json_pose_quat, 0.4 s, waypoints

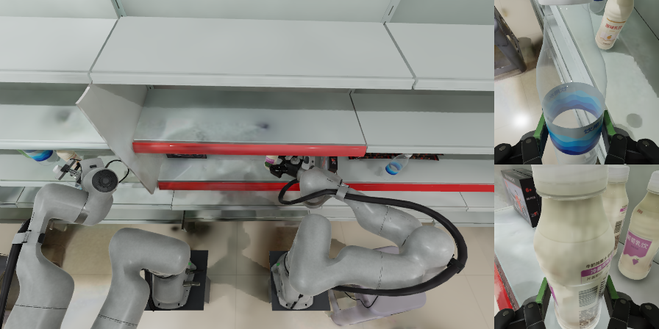R 462 -167 93, 57 76 -30, 80 -60 1, 60. L 268 587 172, 31 63 -71, 93 -34 11, 57. Camera -179 -33 1054, 53 -2 -84, 0 -100 2
{"right": {"position": [0.462, -0.167, 0.093], "rotation": [0.260, -0.719, -0.366, -0.530], "gripper": 0.060}, "left": {"position": [0.268, 0.587, 0.172], "rotation": [0.172, -0.746, -0.548, -0.336], "gripper": 0.057}}

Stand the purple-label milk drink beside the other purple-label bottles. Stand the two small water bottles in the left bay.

{"right": {"position": [0.508, -0.170, 0.092], "rotation": [0.229, -0.744, -0.315, -0.543], "gripper": 0.021}, "left": {"position": [0.305, 0.613, 0.139], "rotation": [0.135, -0.800, -0.430, -0.395], "gripper": 0.017}}
